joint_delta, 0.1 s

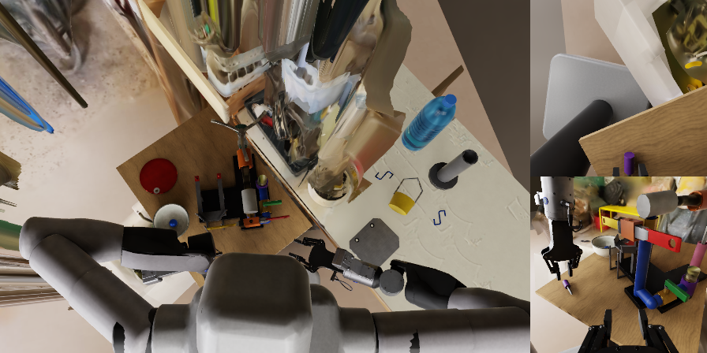R joints 31 83 -101 -119 31 -36 2, 202 -87 71, 34 91 -26, 94 -35 0, 31. L joints -70 54 113 -134 92 -67 -27, 132 147 -11, -13 -6 -99, 96 26 -14, 23. Camera 46 10 1223, 30 -1 -95, 3 -100 1

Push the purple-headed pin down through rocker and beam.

R500500500500500500500501 L498502504500507501505501
